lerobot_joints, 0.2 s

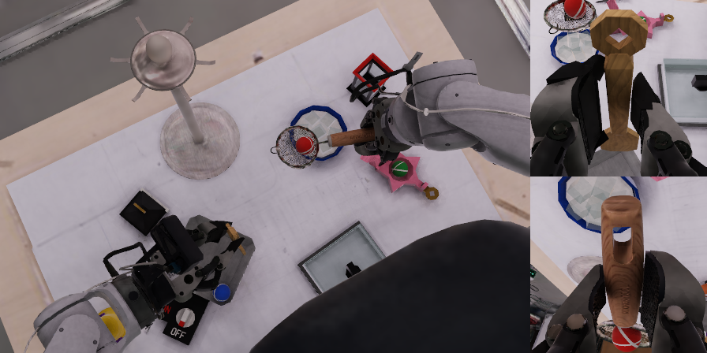R joints -64 -36 50 -109 126 31 -67, 371 -238 160, 22 15 -96, -94 30 -17, 23. L joints 68 -44 -37 -97 64 -36 11, 312 29 237, 16 -95 -25, -99 -17 2, 14. Camera 195 35 1134, 19 -10 -98, -45 -89 0
{"right_j1.pos": -64.2, "right_j2.pos": -36.3, "right_j3.pos": 50.1, "right_j4.pos": -108.7, "right_j5.pos": 125.8, "right_j6.pos": 31.0, "right_j7.pos": -66.7, "right_grip.pos": 19, "left_j1.pos": 68.3, "left_j2.pos": -43.6, "left_j3.pos": -37.2, "left_j4.pos": -97.5, "left_j5.pos": 64.5, "left_j6.pos": -35.6, "left_j7.pos": 11.4, "left_grip.pos": 11}

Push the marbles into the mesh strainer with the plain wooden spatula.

{"right_j1.pos": -62.1, "right_j2.pos": -36.4, "right_j3.pos": 50.0, "right_j4.pos": -101.5, "right_j5.pos": 123.8, "right_j6.pos": 36.3, "right_j7.pos": -62.9, "right_grip.pos": 7, "left_j1.pos": 68.3, "left_j2.pos": -43.6, "left_j3.pos": -37.2, "left_j4.pos": -97.5, "left_j5.pos": 64.5, "left_j6.pos": -35.6, "left_j7.pos": 11.4, "left_grip.pos": 0}
